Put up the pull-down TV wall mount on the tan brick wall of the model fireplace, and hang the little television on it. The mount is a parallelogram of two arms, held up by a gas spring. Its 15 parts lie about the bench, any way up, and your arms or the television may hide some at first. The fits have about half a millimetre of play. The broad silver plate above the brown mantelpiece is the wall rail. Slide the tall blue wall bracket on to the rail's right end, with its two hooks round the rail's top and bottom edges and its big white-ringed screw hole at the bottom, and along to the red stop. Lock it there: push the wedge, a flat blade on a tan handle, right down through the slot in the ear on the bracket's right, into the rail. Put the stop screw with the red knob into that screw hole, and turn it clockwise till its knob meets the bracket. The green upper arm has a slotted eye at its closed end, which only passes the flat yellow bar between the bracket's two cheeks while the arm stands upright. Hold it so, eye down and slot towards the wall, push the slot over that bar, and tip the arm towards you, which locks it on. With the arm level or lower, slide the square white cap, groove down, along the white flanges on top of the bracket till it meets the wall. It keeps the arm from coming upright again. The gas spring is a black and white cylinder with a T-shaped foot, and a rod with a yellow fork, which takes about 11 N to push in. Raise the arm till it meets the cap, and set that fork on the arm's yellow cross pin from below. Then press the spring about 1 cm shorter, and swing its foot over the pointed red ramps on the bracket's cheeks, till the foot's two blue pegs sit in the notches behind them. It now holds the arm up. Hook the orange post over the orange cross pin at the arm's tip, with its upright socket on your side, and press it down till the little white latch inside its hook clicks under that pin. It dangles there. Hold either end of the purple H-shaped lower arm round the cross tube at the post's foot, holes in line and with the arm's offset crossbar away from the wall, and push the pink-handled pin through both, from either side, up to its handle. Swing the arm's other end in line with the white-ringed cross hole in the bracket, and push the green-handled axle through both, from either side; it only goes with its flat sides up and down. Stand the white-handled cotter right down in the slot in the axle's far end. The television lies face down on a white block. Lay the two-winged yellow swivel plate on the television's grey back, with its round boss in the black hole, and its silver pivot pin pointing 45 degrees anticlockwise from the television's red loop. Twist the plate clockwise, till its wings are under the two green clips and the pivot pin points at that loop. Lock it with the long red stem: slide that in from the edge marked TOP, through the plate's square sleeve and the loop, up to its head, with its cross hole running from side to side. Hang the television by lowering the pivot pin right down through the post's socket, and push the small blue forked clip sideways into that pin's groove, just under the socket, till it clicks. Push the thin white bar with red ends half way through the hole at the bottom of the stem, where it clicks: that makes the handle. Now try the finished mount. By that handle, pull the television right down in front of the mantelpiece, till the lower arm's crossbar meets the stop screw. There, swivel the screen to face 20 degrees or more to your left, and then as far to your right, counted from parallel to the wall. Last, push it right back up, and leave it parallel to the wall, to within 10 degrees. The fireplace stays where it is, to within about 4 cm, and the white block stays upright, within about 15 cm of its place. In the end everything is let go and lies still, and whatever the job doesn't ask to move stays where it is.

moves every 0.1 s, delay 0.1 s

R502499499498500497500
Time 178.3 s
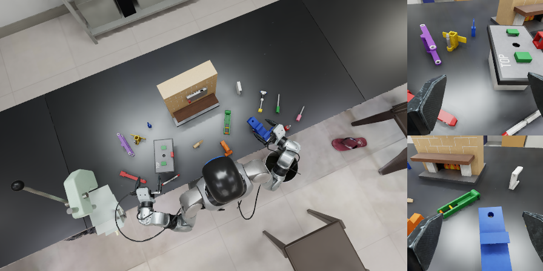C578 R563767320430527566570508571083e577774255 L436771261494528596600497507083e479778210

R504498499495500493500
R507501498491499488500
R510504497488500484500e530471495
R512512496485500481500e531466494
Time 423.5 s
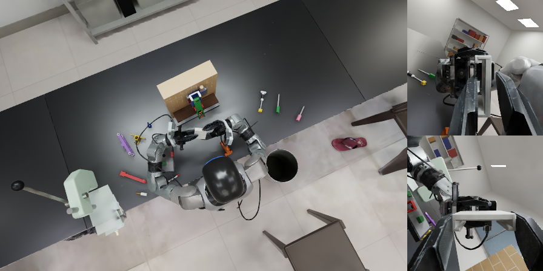C578 R497743303416466459514411544056e563772295 L493742306593468517503458409017e448763253

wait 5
R505490502500501497490 L492501500
R510480503500502495490 L484501500
R517462505499504492490 L477500502501498503500
R521450507497505491490 L474499503503496507500
R522441510494508491490 L481492506506493512500
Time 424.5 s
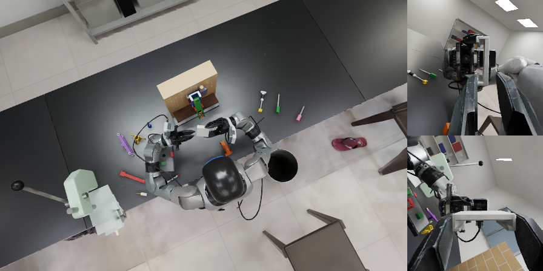C578 R501735304411474462508410543056e570766297 L487742305594469517503459409017e446761253

R522436513491510493490 L488486509509490516500
R521434519489515495490 L492482510512488520500
R521433524487519498490e529445494 L492482511513487523500
R516444530486523504490 L491482512513486524540
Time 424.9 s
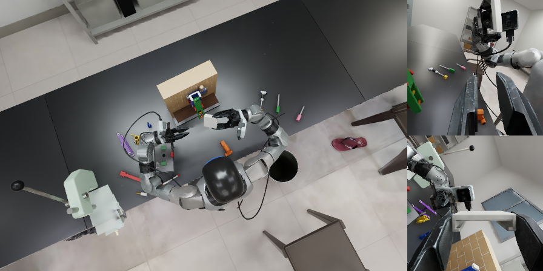C578 R508715310404482478504414550056e582750299 L483736308596485525520472406017e443754253

R512455534485525509490 L490482512513485523540
R504477535485525514490 L489483512513485523540
R498494534486525516490 L489483512513485523532
R493511526486523519490 L489483512512485523520
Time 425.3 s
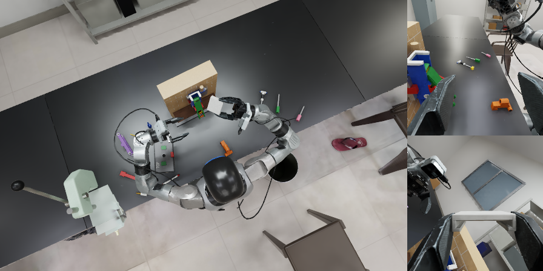C578 R510702321405471510529426561056e588741296 L480728311592506539539497408068e441745253

R490521522486522519490 L488484512511485522508
R488529516486521519490 L489487512510486519500
R487533513486520519490 L489490512509487517500
R487537509485518520490 L490492510507489514500
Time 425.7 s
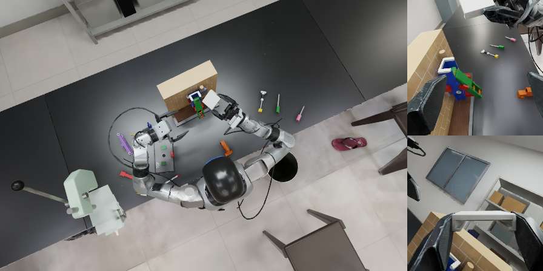C578 R506710328421454541561450561056e584749297 L477721314582522553549521416082e440737253

R486540508485517520490 L490492509506490513500
R486539505487515517490e463537502 L490494508505492510500
R487537502488514515490e464531497 L491496508504493508500
R488533500490511513490 L492498506503494505500
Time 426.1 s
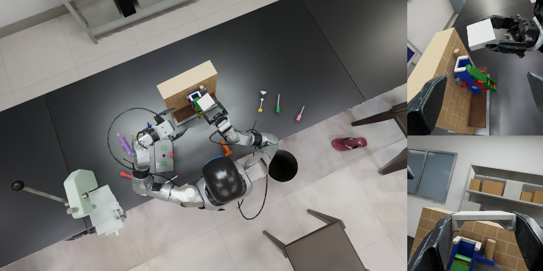C578 R501723331444448564581480555056e572764299 L476718315574528561552535422082e440733253

R489529498491509512490 L493497505502495504500
R490521499494506509490 L494498504501496502500
R491517501496505507490 L494499504501497501500
R494508504499503504490 L494501504
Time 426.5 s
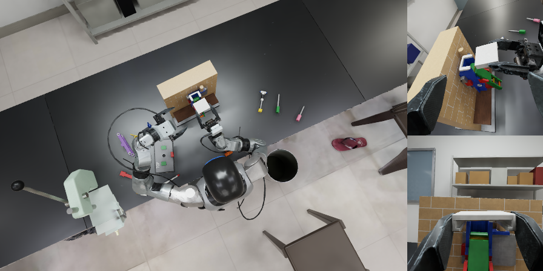C578 R497733331458451576588499548056e562772296 L476717316571530564552538424082e440732253

R496500506 L494500504
R498496504 L494500504
R499496502 L495500503
R500496500 L495500503
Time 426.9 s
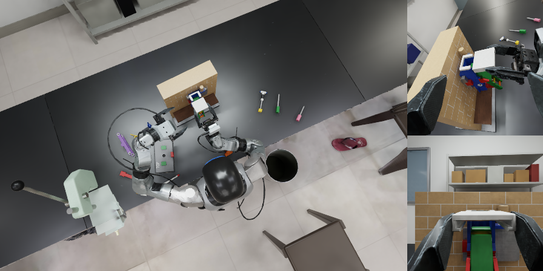C578 R495735333460451578589501546056e559773295 L476717316571530564552539424082e440732253

R500496499 L495500503
R500495499 L495500503
R500495499 L495500503
R500495499 L495500503
R500496499 L496500503
R500495499 L496500503
R500496499 L496500503
R500496499 L496500503
R500497499 L496500503
R500497499 L496500503
R500497499 L496500502
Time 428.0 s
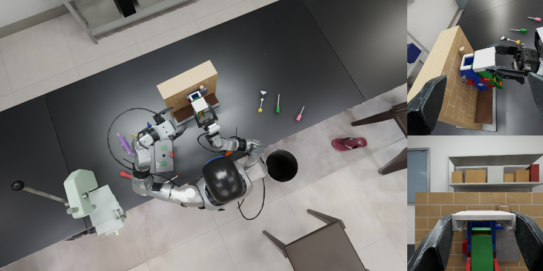C578 R495735333460451577589501546056e559773295 L475717316571530564552539424082e440732253

R500497499 L497500502
R500497500 L498500501
R500497499 L498500501
R500497499 L498500501
R501497500 L498500501
R501497500 L498500501
R501497499 L498500501
R500498499 L498500501
R500498499 L498500501
R500498499 L498500501
R500498499 L498500501
R500498499
R500498499
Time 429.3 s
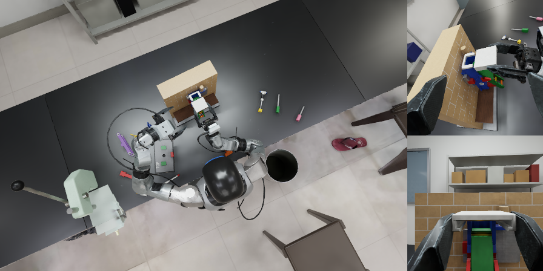C578 R495735333461450577589502546056e559773295 L475717316570530565553539425082e440732253

hold
hold
hold
R500498501
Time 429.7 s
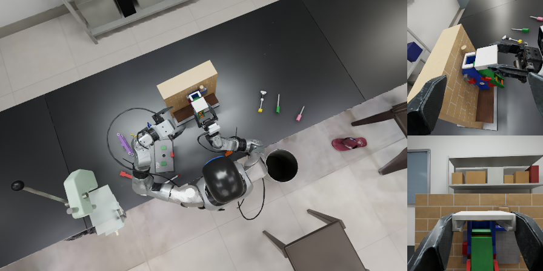C578 R495734333461450577589501546056e559773295 L474717316570530565553539425082e440732253

R500498501500500501490
R501498502
R501500502
hold
hold
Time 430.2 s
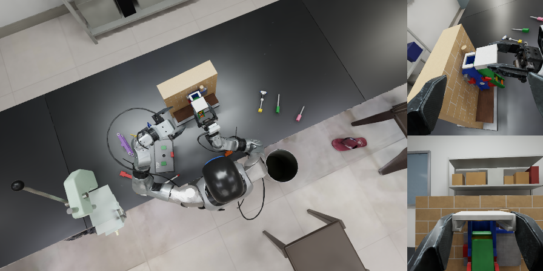C578 R495734333461449577589502546056e559773296 L474717316570530565553539425082e440732253

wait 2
R500500503500500500507
R499500504
R499501504
R499501504
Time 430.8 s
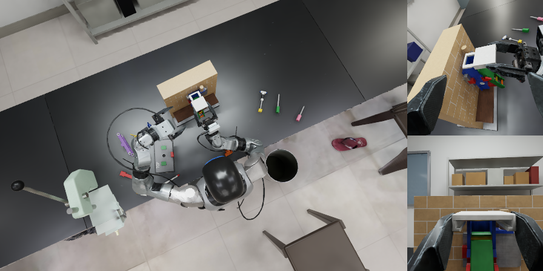C578 R495734334461449577589502546056e559772296 L474717316570530565553539425082e440732253

R498500505
R497500505
R497500505
R497500505
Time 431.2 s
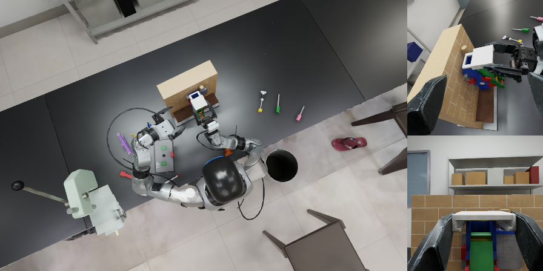C578 R494734335461449577589502546056e558772296 L474717316570530565553539425082e440732253

R497500505
R498499505
R498500504
R498499505
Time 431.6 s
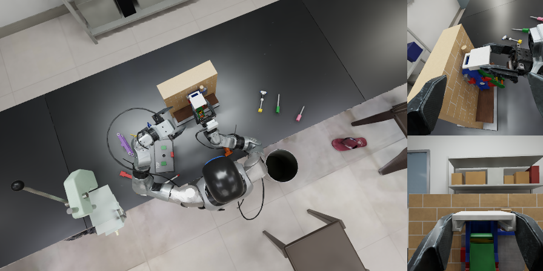C578 R494734337461449577589501546056e557772297 L474717316570530565553539425082e440732253

R497499505
R497500505
R498499504
R498499505
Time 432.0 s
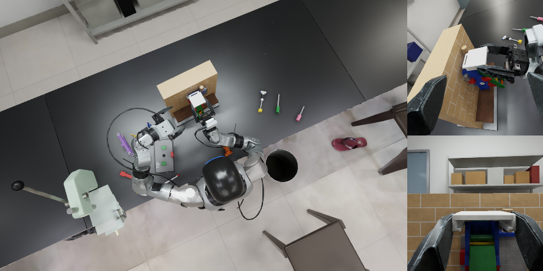C578 R493734339461449577589502546056e556772298 L474717316570530565553539425082e440732253

R497499505
R497499505
R498499505
R498499505
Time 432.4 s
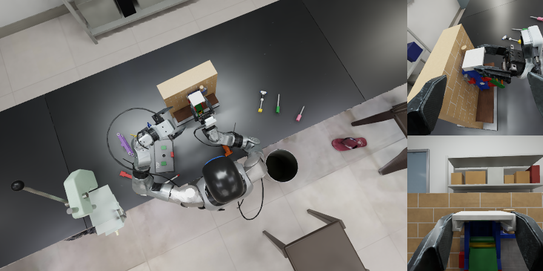C578 R492734340461449577589502546056e555771298 L474717316570530565553539425082e440732253

R498499505
R497500505
R498499505
R498499505
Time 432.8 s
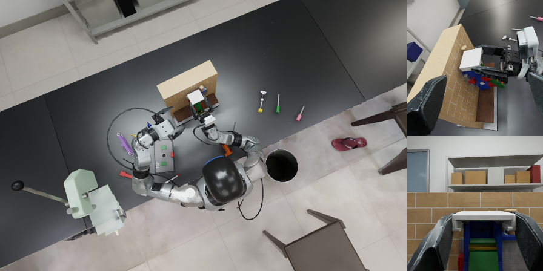C578 R491734342461449577589502546056e554771299 L474717316570530565553539425082e440732253

R497499505
R498499505
R498499505
R498499505
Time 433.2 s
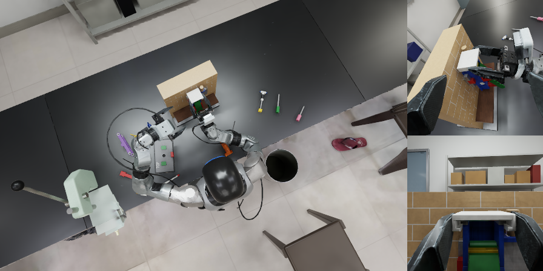C578 R490734343461449577589502546056e553771299 L474717316570530565553539425082e440732253

R497499505
R497499505
R499499503
hold
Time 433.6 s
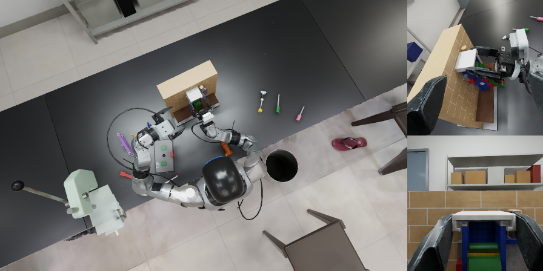C578 R489734345461449577589502546056e552770300 L474717316570530565553539425082e440732253

hold
hold
R500499500500500501490
hold
R500499500500500501514
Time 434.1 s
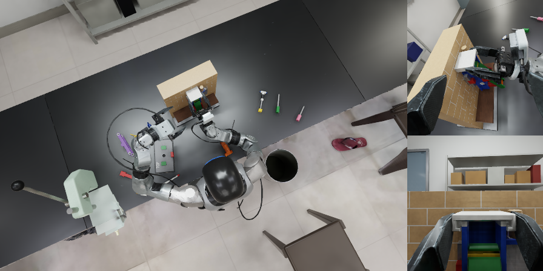C578 R489734345461449577589502546056e552770300 L474717316570530565553539425082e440732253

R500499500500500500513
R500499500500500500508
hold
hold
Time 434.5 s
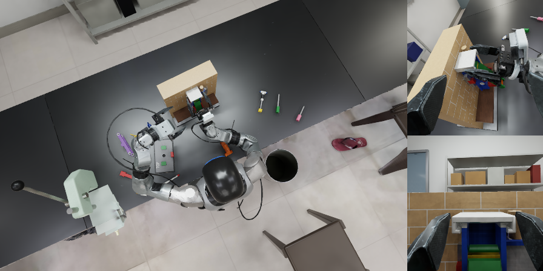C578 R489734345461449577589502546067e553770300 L474717316570530565553539425082e440732253

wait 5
R503501492
R507503484
R513507478498501499500
R517509475497502498500
R528515485491504498500
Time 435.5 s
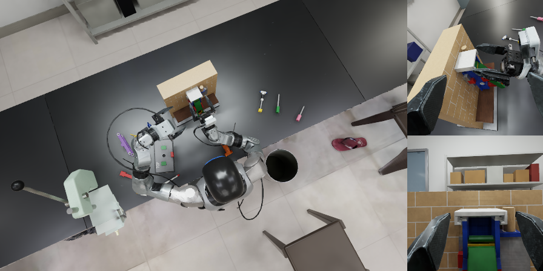C578 R493735340462450578589503545067e556772297 L474717316570530565553539425082e440732253

R537521495486506498500
R546527502480508498500
R551529504478509498500
R553530505476510498466e540490482
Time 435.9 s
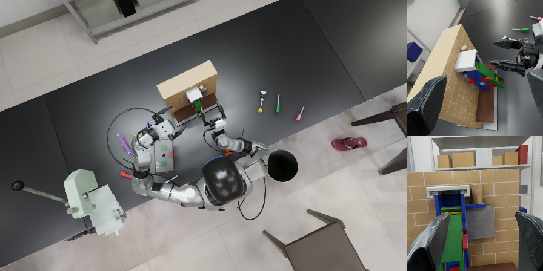C578 R509745339469470590593508535067e569772290 L474717316570530565553539425082e440732253

R553531507476510497466e540484484
R553532508475510498479
R554534509474511498495
R554533512475511498500
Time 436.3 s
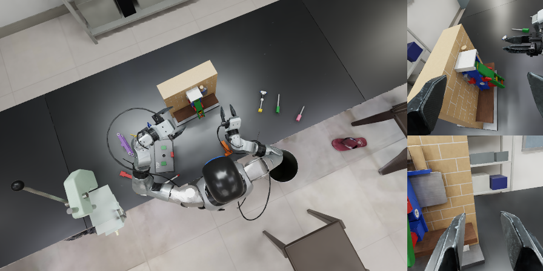C578 R526755341479496598597511522034e581767285 L474717316570530565553539425082e440732253

R553532514475511498500
R553533516475512499500
R554534518475513498500e521466496
R555535520475513498500e516466501
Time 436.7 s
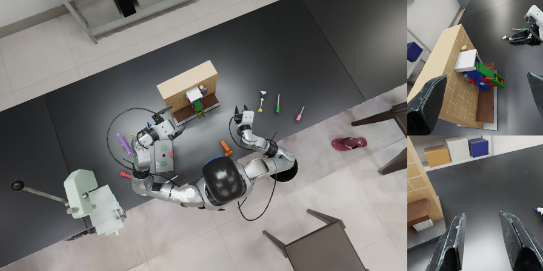C578 R544766346492526596599511505034e590759280 L474717316570530565553539425082e440732253

R555534521475513498500
R551532521477513499500
R547530519478512498500
R541526517481510498500
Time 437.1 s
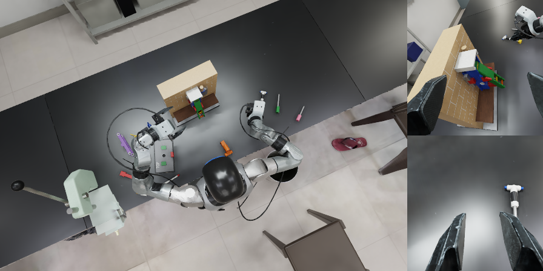C578 R561778353505552585599507490034e594749282 L474717316570530565553539425082e440732253

R538523515483509497500
R532520511486508497500e494503510
R528519508488507497500e494508509
R522513506492506498500
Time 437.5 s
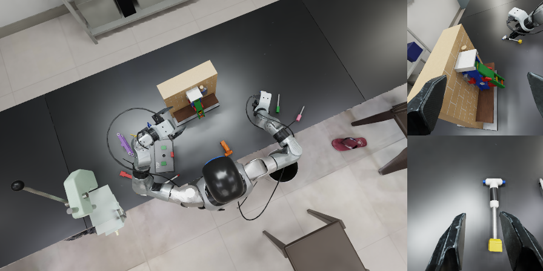C578 R570785358512566574598503481034e592747287 L474717316570530565553539425082e440732253

R519506506495505497500
R513504502497503498500
R510504500498502498500e499504500
R509502499e500504498
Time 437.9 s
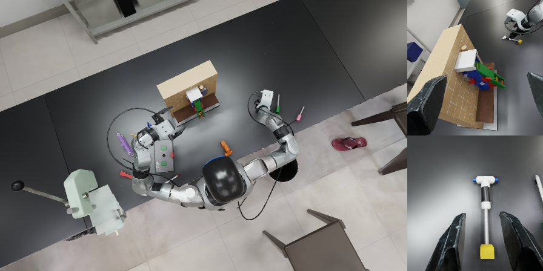C578 R573787360515571569598501478034e591748289 L474717316570530565553539425082e440732253

R509499501
R510497502501503498500
R509498501
R509498501
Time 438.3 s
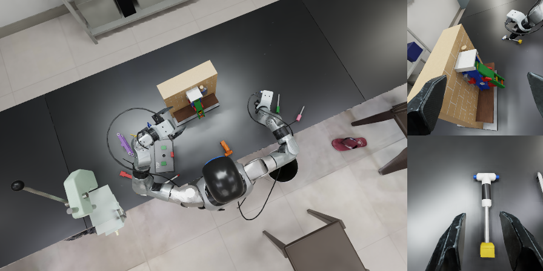C578 R573788360514571569598501479034e590750289 L474717316570530565553539425082e440732253

R508498501
R508498501
R508498501
R507498501
R507498501
R508498501
R507499501
R507498501
R507498501
R507498501
R507498501
R507499501
R507499501
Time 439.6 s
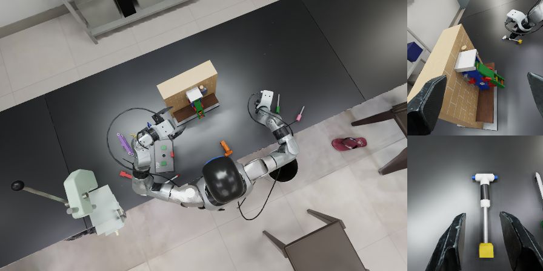C578 R573788360515571569597501478034e590750289 L474717316570530565553539425082e440732253

R506499500
R505499500
R504499500
R504499501
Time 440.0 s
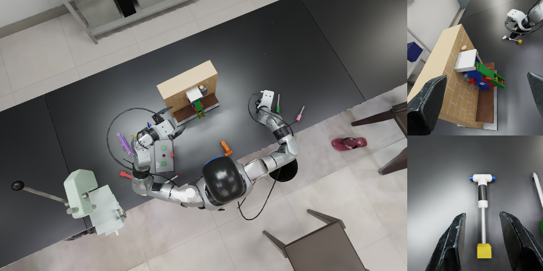C578 R574788360516571569597500477034e591750289 L474717316570530565553539425082e440732253

R504499501
R504500500
R503499500
R503499501
R503499501
R503499500
R504499500
R503499500
R503499500
R503499500
R503499500
R503499500
R503499500
R502499501
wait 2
R502503503
R502506505
R501509506
